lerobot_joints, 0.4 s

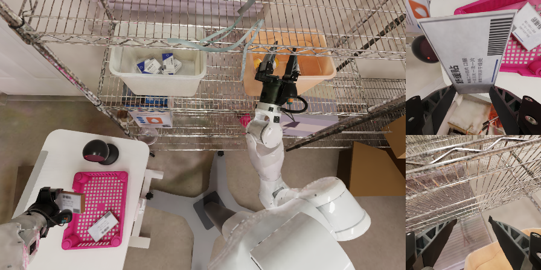R joints -90 -88 92 -135 1 9 -34, 420 -350 457, 66 -56 50, -46 -83 -33, 72. L joints 117 54 -62 -97 -15 -24 -2, 426 486 182, 41 1 -91, -76 55 -34, 59. Camera 225 91 876, 21 -22 -95, -52 -85 8
{"right_j1.pos": -90.2, "right_j2.pos": -87.7, "right_j3.pos": 92.1, "right_j4.pos": -135.3, "right_j5.pos": 1.0, "right_j6.pos": 8.5, "right_j7.pos": -33.6, "right_grip.pos": 82, "left_j1.pos": 117.1, "left_j2.pos": 54.4, "left_j3.pos": -61.8, "left_j4.pos": -96.8, "left_j5.pos": -14.7, "left_j6.pos": -24.3, "left_j7.pos": -1.9, "left_grip.pos": 67}

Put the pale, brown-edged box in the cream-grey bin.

{"right_j1.pos": -104.8, "right_j2.pos": -84.9, "right_j3.pos": 82.1, "right_j4.pos": -136.1, "right_j5.pos": 0.5, "right_j6.pos": -10.1, "right_j7.pos": -29.1, "right_grip.pos": 83, "left_j1.pos": 117.2, "left_j2.pos": 44.7, "left_j3.pos": -62.9, "left_j4.pos": -106.2, "left_j5.pos": -11.6, "left_j6.pos": -2.2, "left_j7.pos": 16.2, "left_grip.pos": 22}
